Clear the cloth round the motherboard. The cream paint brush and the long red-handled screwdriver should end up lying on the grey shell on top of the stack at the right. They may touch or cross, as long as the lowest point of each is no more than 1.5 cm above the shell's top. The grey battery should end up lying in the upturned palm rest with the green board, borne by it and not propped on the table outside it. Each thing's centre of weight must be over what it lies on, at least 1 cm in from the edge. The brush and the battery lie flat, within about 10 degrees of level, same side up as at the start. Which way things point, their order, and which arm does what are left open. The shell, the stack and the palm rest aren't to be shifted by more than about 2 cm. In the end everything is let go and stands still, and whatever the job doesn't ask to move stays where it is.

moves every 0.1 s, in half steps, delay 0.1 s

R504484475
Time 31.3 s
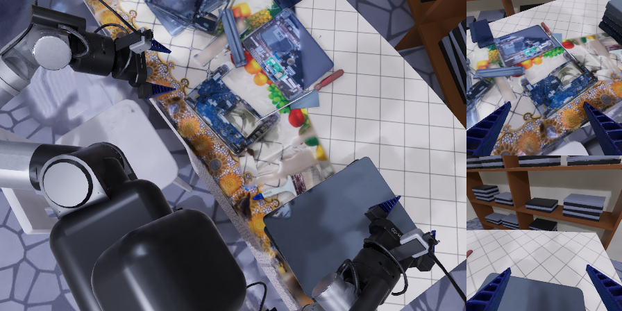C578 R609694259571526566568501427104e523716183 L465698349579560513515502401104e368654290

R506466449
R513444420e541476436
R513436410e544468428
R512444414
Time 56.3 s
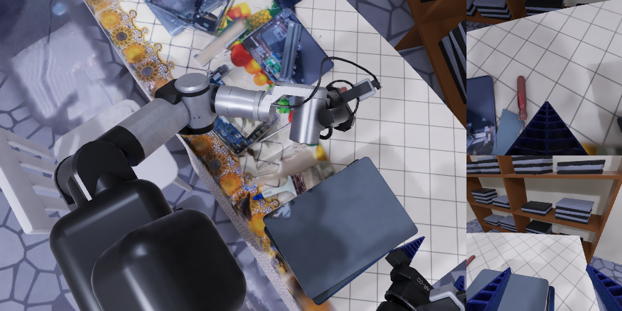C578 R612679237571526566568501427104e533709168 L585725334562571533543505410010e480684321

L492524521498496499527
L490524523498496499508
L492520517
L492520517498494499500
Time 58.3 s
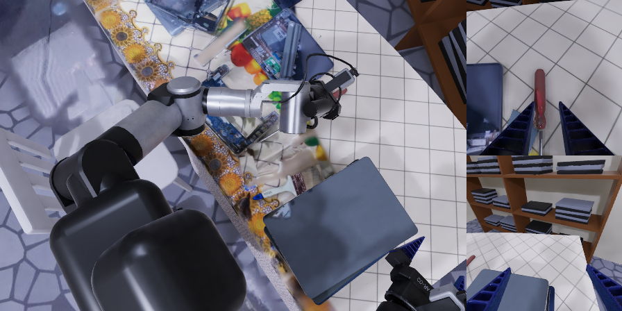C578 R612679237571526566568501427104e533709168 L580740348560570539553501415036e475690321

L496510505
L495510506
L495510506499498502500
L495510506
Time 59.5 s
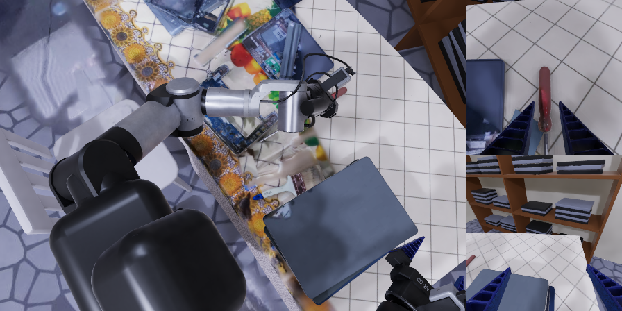C578 R612679237571526566568501427104e533709168 L579743350560570539555500416036e474691321

L496504502
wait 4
L500504503
L503504502
L504506501
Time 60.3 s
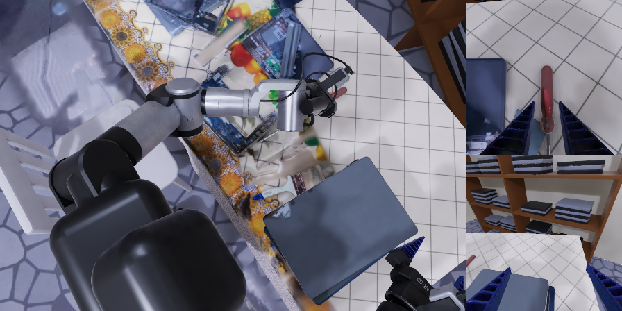C578 R612679237571526566568501427104e533709168 L579744351559570539555500417036e474691321

L507504498
L506502499
L506502499
L507502498
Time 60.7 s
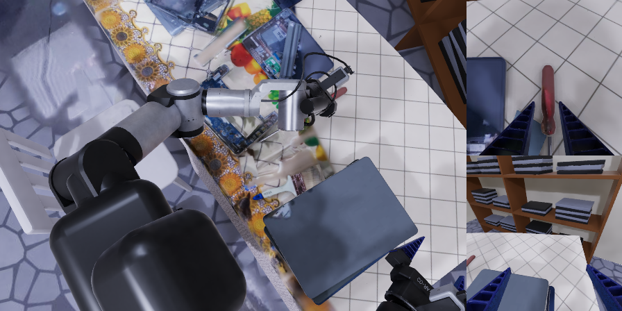C578 R612679237571526566568501427104e533709168 L579745352559570539555500417036e474691321

L507504498
L507504500
L506504499
L506502499
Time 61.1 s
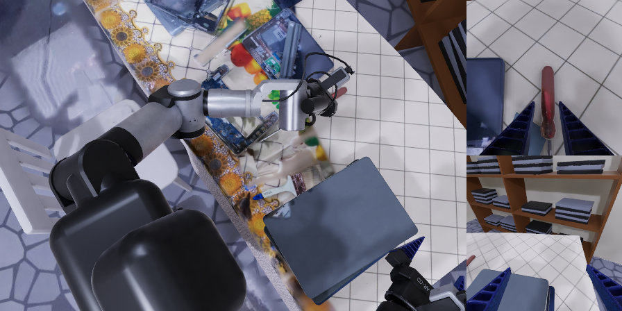C578 R612679237571526566568501427104e533709168 L580746352559570539555500417036e475691320

L507504498
L507504498
L507506498
L506502499
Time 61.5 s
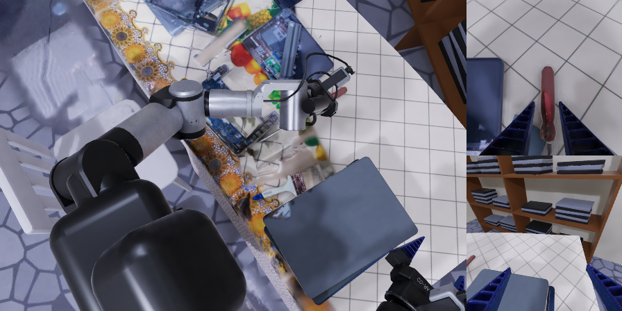C578 R612679237571526566568501427104e533709168 L581747352560570539555499417036e475691320

L502504497
L504504495
L502508497
L502508497
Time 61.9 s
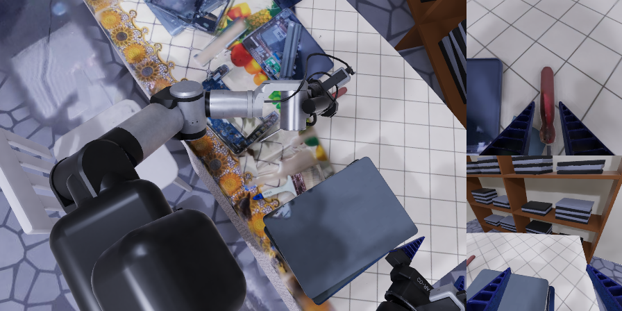C578 R612679237571526566568501427104e533709168 L581748352560570539555500417036e476691319

L502506497
L501506496
L501506498
L501510496
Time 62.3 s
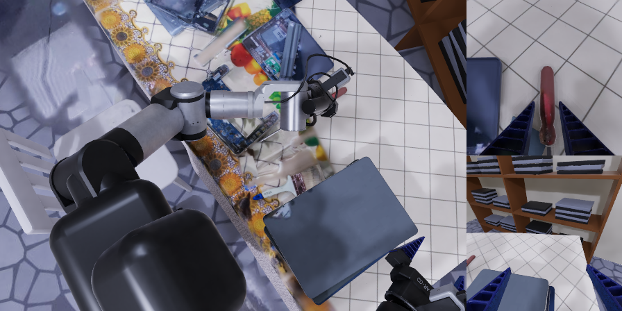C578 R612679237571526566568501427104e533709168 L581749352560570539555500417036e476691319

L501510496
L501508496
L500508497
L500508497
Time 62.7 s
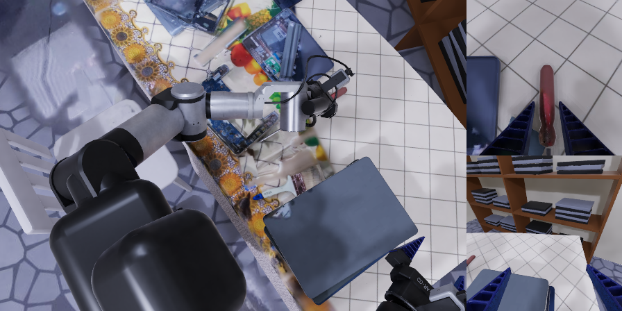C578 R612679237571526566568501427104e533709168 L581750352560570539555500417036e476692319

L500510497
L501510498
L501508496
L500506497
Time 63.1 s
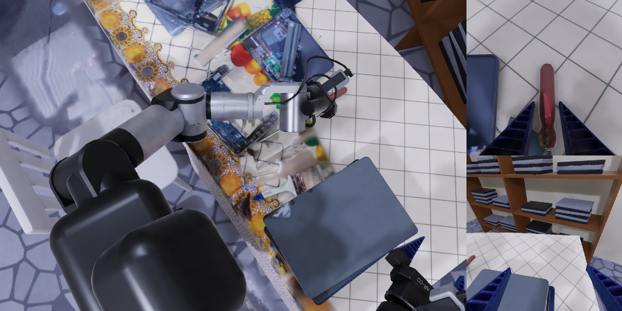C578 R612679237571526566568501427104e533709168 L581751352560570539555500417036e476692318

L501508496
L501510496
L501512496
L500508497
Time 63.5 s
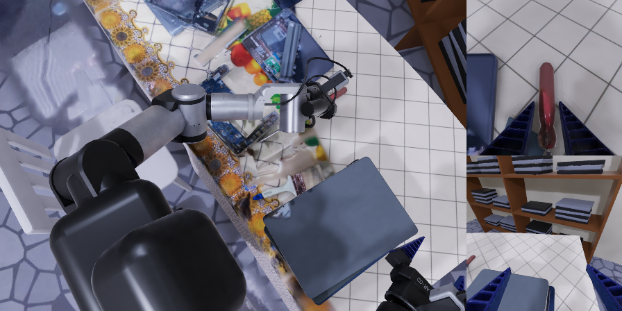C578 R612679237571526566568501427104e533709168 L581752352560570539555500416036e476692318

L500508497
L500508497
L500510497
L500512497
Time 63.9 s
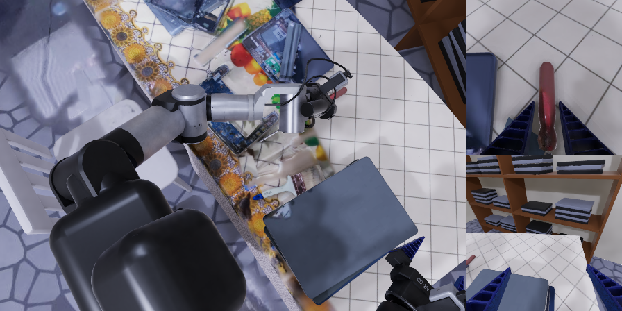C578 R612679237571526566568501427104e533709168 L582753352560569539555500416036e477693318

L498512496
L500500500500500500500
hold
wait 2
L500504500500500500485
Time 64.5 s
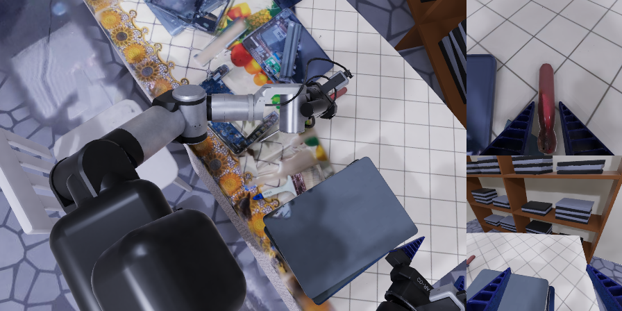C578 R612679237571526566568501427104e533709168 L582753353561569539555499416036e477693317

L500504500500500500485
L498504499500500500470
L498504499500500500477
L498504499500500500481
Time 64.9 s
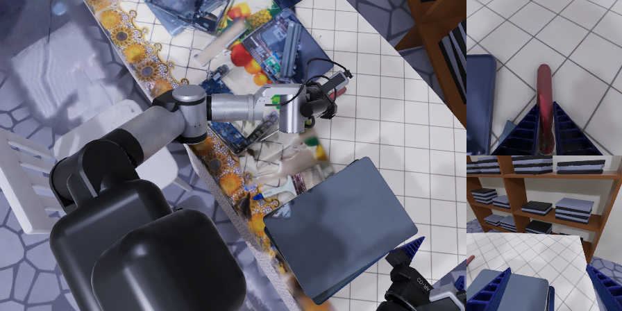C578 R612679237571526566568501427104e533709168 L582753353561569539555499416020e477693317

L498504499499500502481
L498502499499500502481
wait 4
L501484488500500503490
L503464477498500506490
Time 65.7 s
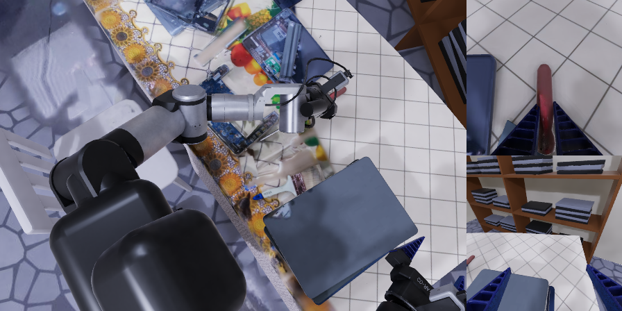C578 R612679237571526566568501427104e533709168 L581753352559570539555500417020e477692318

L512438451499506502490
L521418436502512497490
L522420424501514496490
L521424423500512497490
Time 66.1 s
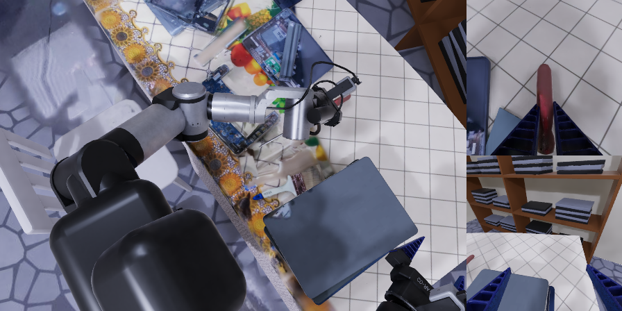C578 R612679237571526566568501427104e533709168 L583741340560572535550501414020e478690318

L520426420500512497490
L522426414501512496490
L521430413501512496490
L520432414502512497490
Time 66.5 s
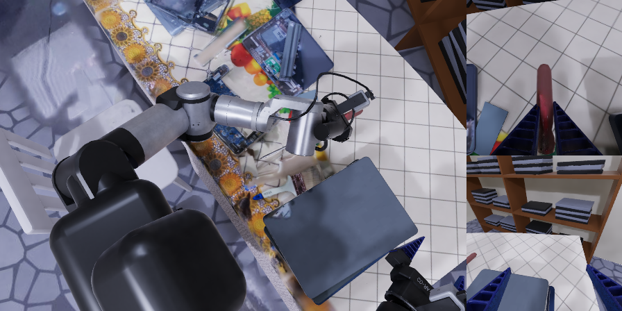C578 R612679237571526566568501427104e533709168 L585730326562572531545500411020e481688317

L520432414501512498490
L521432413500514497490
L518440426501512496490
L514450438500508497490
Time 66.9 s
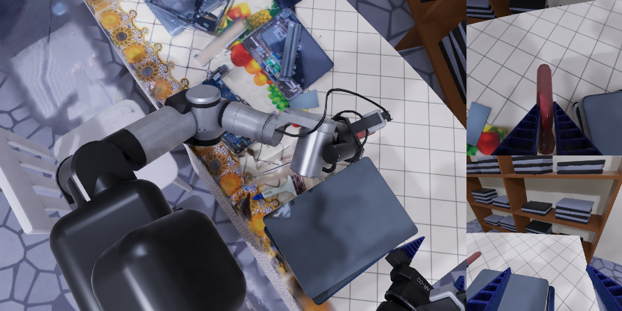C578 R612679237571526566568501427104e533709168 L588717307565571526536500407020e487684313

L510470467
L508482489
L504492501
L503490500
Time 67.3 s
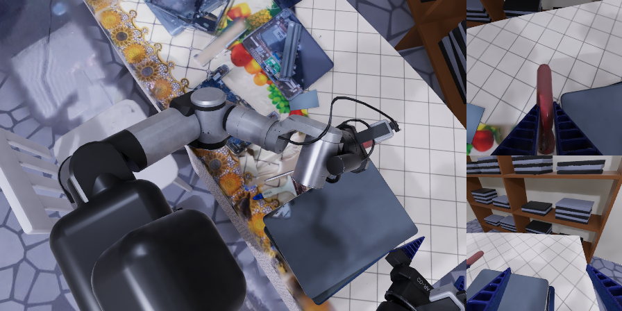C578 R612679237571526566568501427104e533709168 L589715303565572525535500406020e489682311

L504490498
L504490498
L503492500
L503496500
L503496500
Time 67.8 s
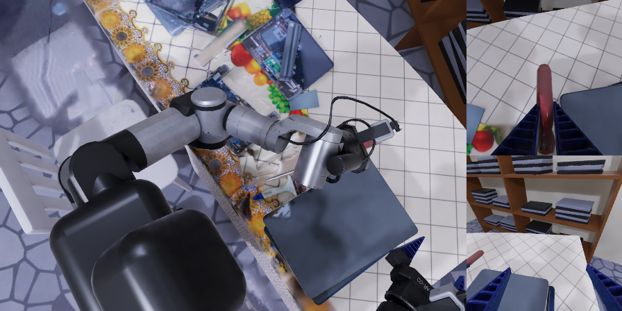C578 R612679237571526566568501427104e533709168 L589714303566571524535500406020e489682311

hold
hold
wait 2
L507500475500504500490e506496495
L522500411498514499490e524480478
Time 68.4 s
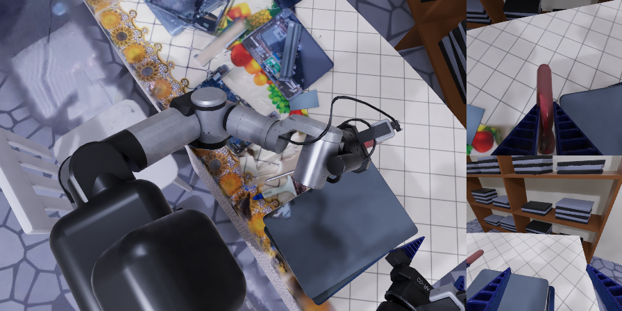C578 R612679237571526566568501427104e533709168 L590713302566571524535500406020e490681310

L531506340497522498490e543462457
L525512311501526498490e549450442
L512520326504524501490e545446437
L502522368506518502490e535452444
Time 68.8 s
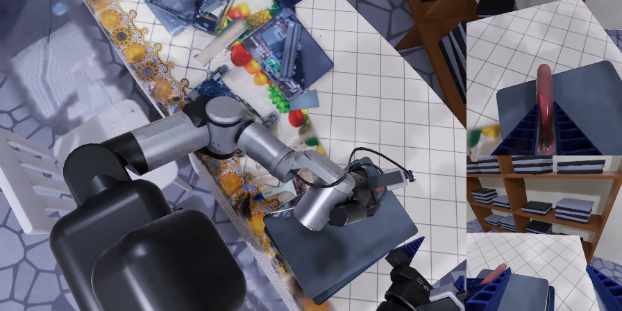C578 R612679237571526566568501427104e533709168 L595715265570571511519497402020e498673301

L497518428507510500490e521468463
L498510476e508486486
L498504499
hold
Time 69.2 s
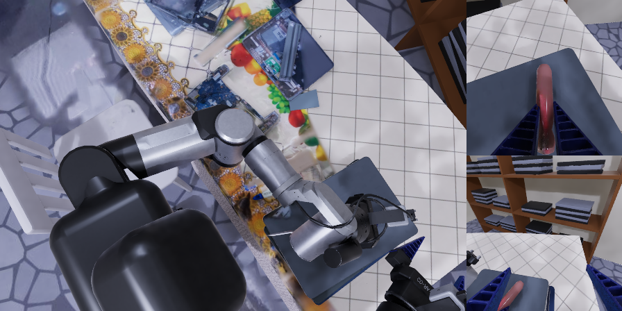C578 R612679237571526566568501427104e533709168 L595717256571570510514500401020e502668295

hold
L499504502
L499504502
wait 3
L500504503
L500506500
L499508502
L499508502
L500508500e502486501
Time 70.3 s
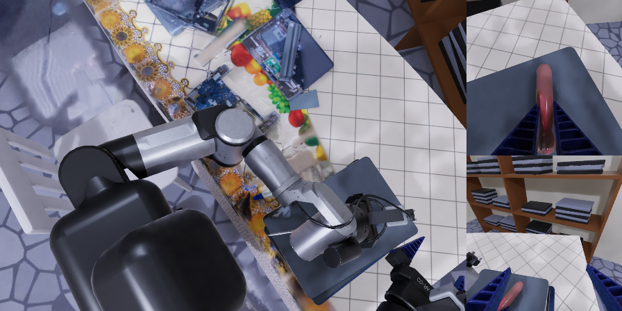C578 R612679237571526566568501427104e533709168 L595719256570570510514500401020e502668295

L501508498e503482502
L502504504
L500506503
L502506501
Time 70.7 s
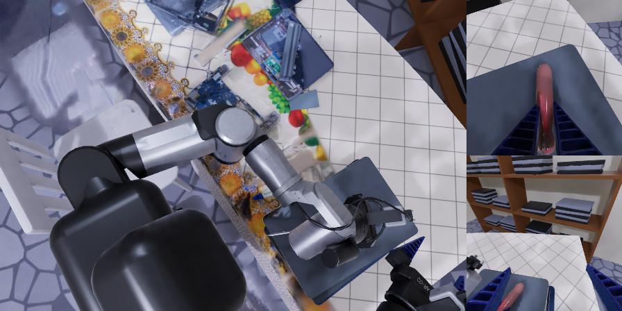C578 R612679237571526566568501427104e533709168 L595720256570570510514500401020e502667295

L500508500
L500510500
L498510499e502488501
L498508499e503486500
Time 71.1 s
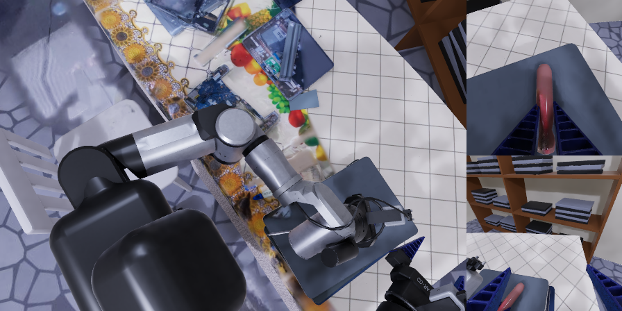C578 R612679237571526566568501427104e533709168 L595722256570571510514499401020e502667295

L500504503
L500506500
L500508500
L499508502
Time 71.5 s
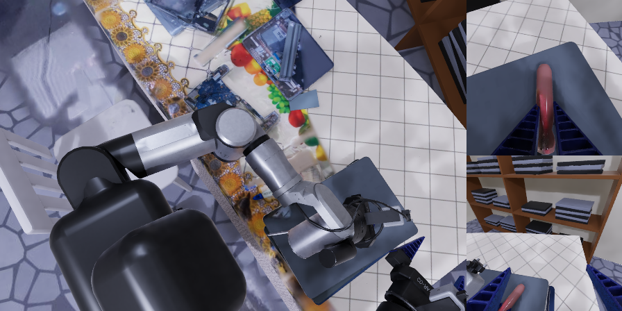C578 R612679237571526566568501427104e533709168 L595722256571570510514500401020e502665296

L500500500
hold
hold
hold
